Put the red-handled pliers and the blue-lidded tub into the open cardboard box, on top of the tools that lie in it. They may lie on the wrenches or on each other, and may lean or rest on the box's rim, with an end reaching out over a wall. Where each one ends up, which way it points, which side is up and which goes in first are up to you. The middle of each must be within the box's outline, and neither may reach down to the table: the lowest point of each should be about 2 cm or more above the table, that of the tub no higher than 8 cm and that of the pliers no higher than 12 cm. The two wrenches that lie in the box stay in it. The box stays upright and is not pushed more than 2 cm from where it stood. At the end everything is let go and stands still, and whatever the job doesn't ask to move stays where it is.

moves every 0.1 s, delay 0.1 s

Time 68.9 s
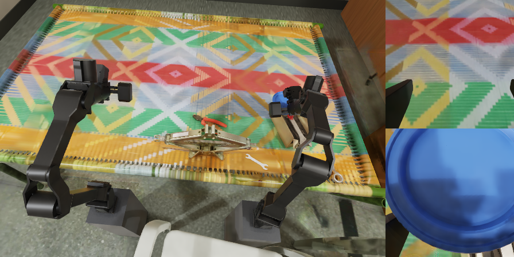C558 R610685389503586551599492507080 L433647387506562578600501492086

R539510484487490506490
R532512487488492506490
R517517493493496504490
R506520498498498502490
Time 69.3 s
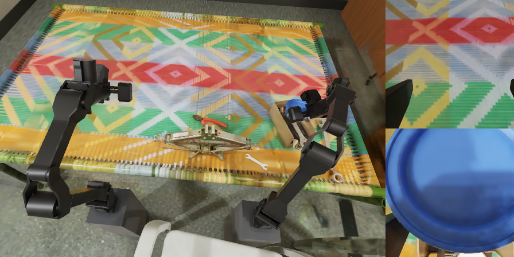C558 R625689383491593536598502521080 L433647387506562578600501492086

R501518501
R500514500
R500507500
R500503500
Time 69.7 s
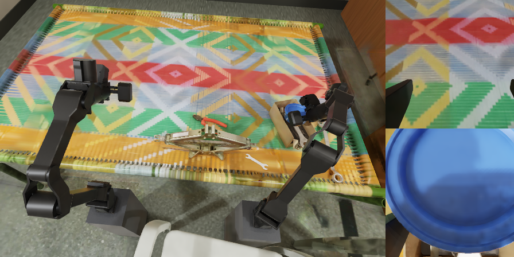C558 R625695383489593534598503522080 L433647387506562578600501492086

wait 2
R500502500
R500504499
R500506499499501501490
R501505500
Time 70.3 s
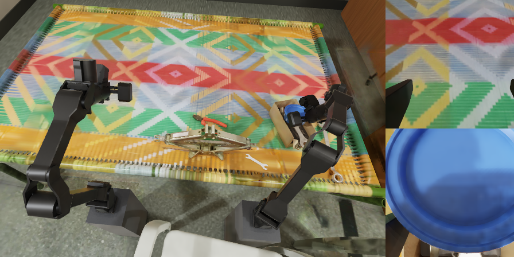C558 R625697383489593534598503522080 L433647387506562578600501492086

R501503500
R501502500
R500504500
R500505500
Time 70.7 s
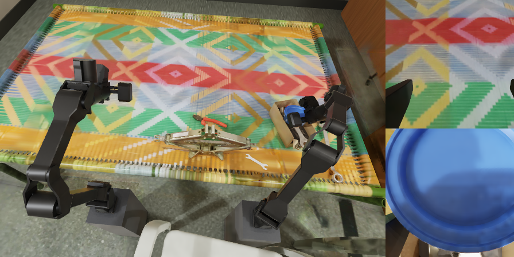C558 R626698383489593534598504521080 L433647387506562578600501492086

R500505500
R500504500
R500504500
R500505500
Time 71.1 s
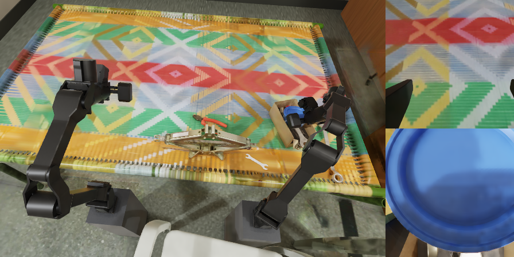C558 R626700383489593534598504521080 L433647387506562578600501492086

R500505500
R500505500
R500505500
R500504500
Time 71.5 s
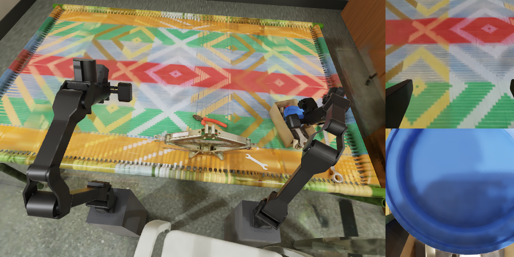C558 R626701383489593534598504521079 L433647387506562578600501492086

R499502500
hold
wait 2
R500501500500500500514
R500501500500500500509
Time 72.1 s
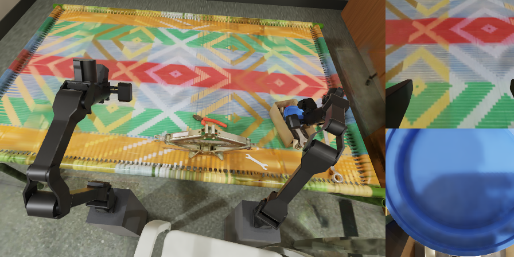C558 R626702383489593534598504521079 L433647387506562578600501492086

R500500500500500500506
hold
hold
hold
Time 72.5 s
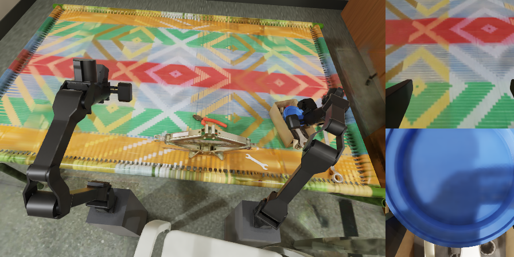C558 R626702383489593534598504521086 L433647387506562578600501492086

R501499494
R502498488
R504492482
R504487479
R503474483
